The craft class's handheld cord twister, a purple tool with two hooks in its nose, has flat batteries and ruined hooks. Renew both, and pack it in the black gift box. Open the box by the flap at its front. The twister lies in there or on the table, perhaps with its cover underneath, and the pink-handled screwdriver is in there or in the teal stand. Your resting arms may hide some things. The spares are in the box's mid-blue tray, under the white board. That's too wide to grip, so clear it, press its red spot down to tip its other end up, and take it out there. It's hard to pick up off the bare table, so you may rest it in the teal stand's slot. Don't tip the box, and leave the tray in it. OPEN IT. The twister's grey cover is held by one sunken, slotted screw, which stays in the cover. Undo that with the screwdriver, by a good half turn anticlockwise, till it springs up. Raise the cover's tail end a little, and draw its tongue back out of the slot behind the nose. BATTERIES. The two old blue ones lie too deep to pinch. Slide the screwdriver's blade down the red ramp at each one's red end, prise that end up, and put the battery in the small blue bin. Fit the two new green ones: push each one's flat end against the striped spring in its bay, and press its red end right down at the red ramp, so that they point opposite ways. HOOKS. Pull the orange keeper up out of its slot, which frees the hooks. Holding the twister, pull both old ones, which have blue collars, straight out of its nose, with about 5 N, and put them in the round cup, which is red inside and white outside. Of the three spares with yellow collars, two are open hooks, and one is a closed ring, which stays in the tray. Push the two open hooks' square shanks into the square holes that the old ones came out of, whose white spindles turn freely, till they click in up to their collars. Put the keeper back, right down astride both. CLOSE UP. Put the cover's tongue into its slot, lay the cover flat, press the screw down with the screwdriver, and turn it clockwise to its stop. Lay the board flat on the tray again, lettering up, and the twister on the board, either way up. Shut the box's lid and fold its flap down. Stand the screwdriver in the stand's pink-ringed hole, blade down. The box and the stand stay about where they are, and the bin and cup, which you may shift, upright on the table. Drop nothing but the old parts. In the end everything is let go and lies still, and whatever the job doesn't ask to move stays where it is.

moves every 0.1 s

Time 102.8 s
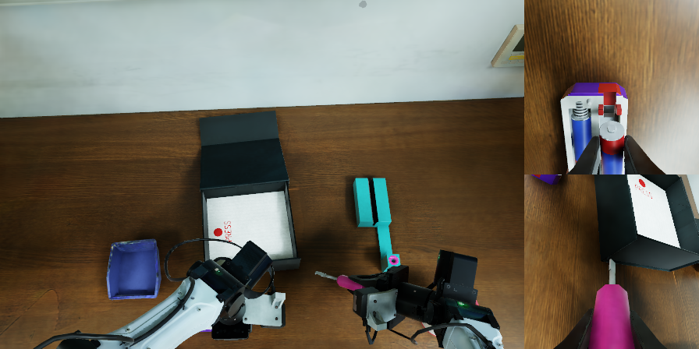C562 R539710301426554540500441581021 L486726288506600498502497400013

L508472506503499498490
L508479509504499497490
L507482511505499496490
L507482511505500496490
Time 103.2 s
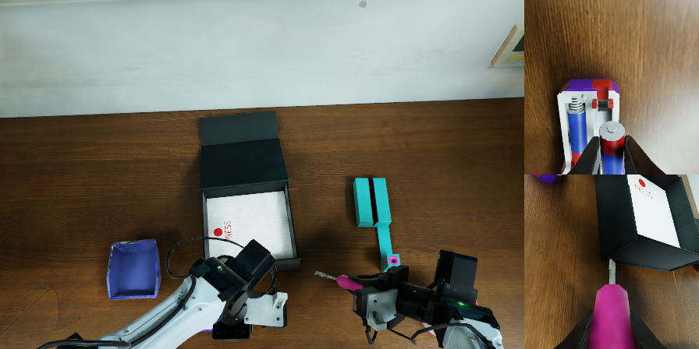C562 R539710301426554540500441581021 L486725287505600496502496400013

L507482510505500496490
L506482510505500496490
L505485509504500497490
L503490506503500498490
